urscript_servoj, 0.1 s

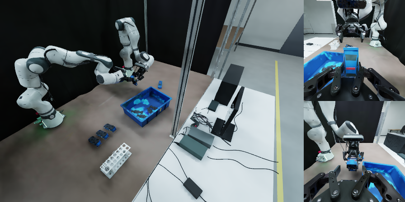R joints 35 19 20 -108 92 151 -119, 393 132 320, -3 90 -44, 100 3 -1, 78. L joints 16 -4 -33 -149 -91 115 141, 390 196 251, -1 -93 -37, -100 1 1, 50. Camera 1220 -664 1020, -43 61 -67, 82 58 0
servoj([0.6158, 0.3343, 0.3575, -1.8839, 1.6135, 2.6287, -2.0737]) # right
rq_move(30) # right
servoj([0.2821, -0.0783, -0.5787, -2.5930, -1.5905, 2.0047, 2.4538]) # left
rq_move(111) # left

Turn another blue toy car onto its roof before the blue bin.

servoj([0.6146, 0.3400, 0.3570, -1.8815, 1.6656, 2.6371, -2.1236]) # right
servoj([0.2681, -0.0770, -0.5672, -2.5976, -1.6342, 1.9929, 2.4827]) # left
rq_move(226) # left
